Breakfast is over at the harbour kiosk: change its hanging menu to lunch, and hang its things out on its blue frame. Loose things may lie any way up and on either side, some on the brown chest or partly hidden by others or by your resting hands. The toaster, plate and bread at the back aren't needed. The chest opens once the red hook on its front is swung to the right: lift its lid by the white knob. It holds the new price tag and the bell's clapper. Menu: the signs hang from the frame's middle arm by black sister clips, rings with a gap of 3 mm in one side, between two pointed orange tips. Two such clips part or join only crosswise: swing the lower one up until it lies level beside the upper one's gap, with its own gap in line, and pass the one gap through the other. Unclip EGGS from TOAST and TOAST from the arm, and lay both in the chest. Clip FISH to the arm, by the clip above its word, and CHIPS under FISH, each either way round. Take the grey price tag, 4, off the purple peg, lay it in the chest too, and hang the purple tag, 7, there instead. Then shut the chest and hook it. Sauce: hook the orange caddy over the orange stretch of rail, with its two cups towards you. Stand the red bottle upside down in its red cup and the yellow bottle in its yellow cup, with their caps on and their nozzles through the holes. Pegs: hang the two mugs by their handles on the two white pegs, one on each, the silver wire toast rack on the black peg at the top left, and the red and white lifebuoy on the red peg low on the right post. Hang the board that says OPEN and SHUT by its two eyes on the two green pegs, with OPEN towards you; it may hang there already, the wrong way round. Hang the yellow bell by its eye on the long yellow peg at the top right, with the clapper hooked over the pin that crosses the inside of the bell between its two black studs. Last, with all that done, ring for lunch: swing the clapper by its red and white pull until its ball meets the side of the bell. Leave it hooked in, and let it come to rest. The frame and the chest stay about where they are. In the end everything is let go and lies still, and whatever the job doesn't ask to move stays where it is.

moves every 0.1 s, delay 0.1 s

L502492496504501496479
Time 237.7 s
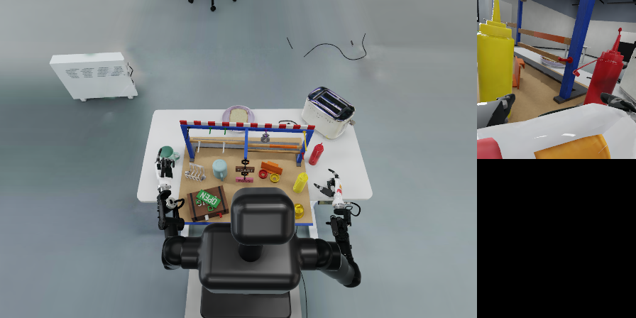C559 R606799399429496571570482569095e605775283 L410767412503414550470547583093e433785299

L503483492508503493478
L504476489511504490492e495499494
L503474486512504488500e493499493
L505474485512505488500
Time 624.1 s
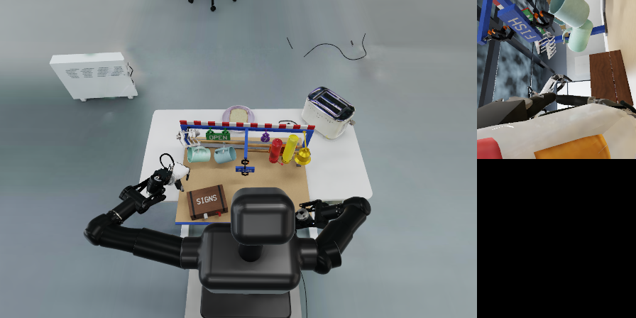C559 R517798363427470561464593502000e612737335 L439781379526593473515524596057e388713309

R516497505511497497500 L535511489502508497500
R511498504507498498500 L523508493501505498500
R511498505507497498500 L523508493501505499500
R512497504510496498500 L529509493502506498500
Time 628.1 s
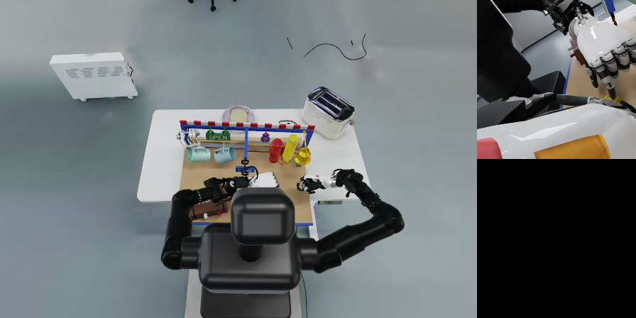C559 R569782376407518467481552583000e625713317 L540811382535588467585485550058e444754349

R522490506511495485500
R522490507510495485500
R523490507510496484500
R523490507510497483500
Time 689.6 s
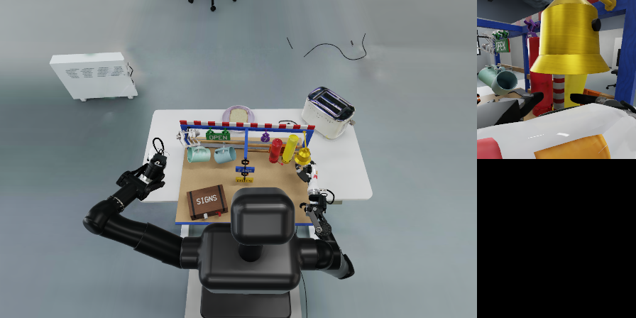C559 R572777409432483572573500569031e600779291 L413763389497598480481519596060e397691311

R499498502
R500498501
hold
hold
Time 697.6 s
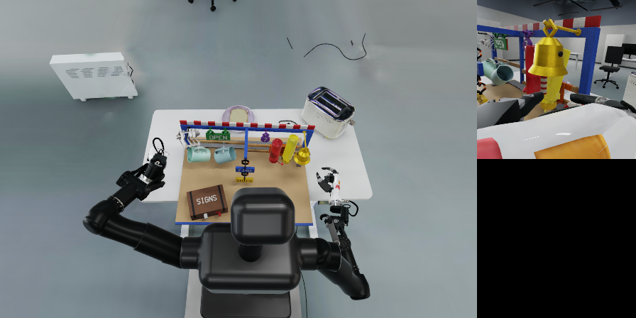C559 R596770392436489576577494563031e608769272 L413763389497598480481519596061e397691311

R513491490500501498500
R508495494
R507495495500501498500
R507495495
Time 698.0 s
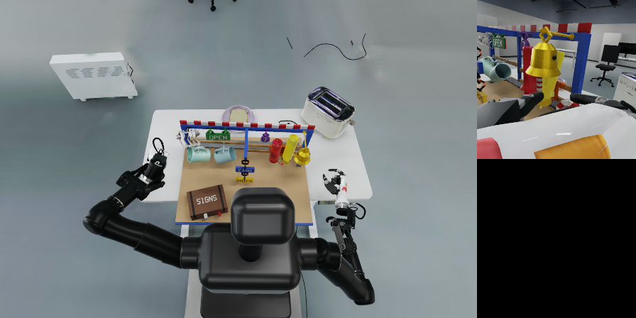C559 R601767388438492578578491562031e610765267 L413763389497598480481519596061e397691311

R506495496
R505496496
R505496496501500499500
R505496497
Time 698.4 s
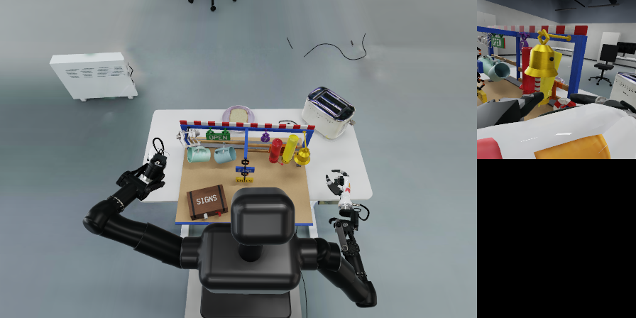C559 R604765387438492578578490561031e611764265 L413763389497598480481519596061e397691311

R505496497500501499500
R503497498
hold
hold
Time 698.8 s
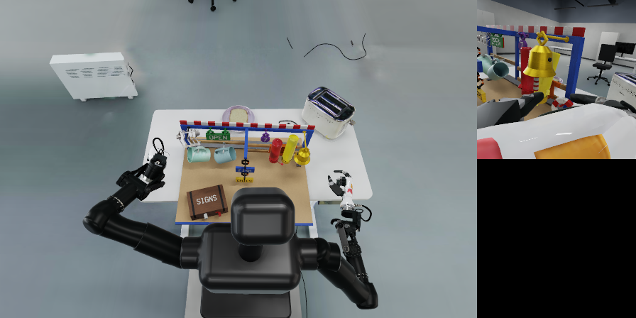C559 R605765386439493579579490561031e611763265 L413763389497598480481519596061e397691311

hold
hold
hold
hold
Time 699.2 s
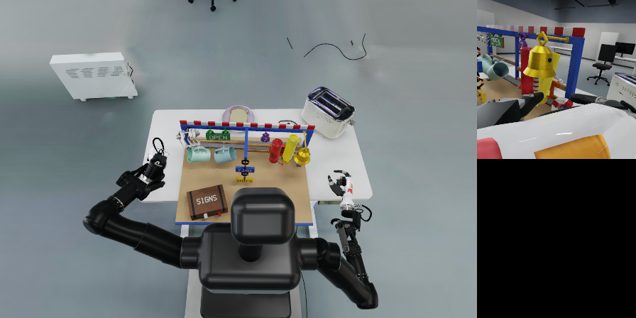C559 R605764386439493579579489561031e611763265 L413763389497598480481519596061e397691311

hold
hold
hold
hold
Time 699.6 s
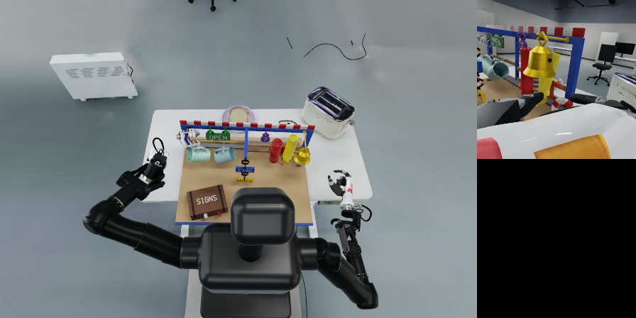C559 R605764386439493579579489561031e611763265 L413763389497598480481519596061e397691311

hold
hold
hold
hold
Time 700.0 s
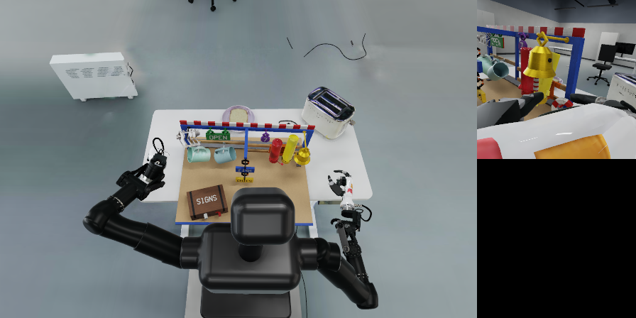C559 R605764386439493579579489561031e611763265 L413763389497598480481519596061e397691311

done
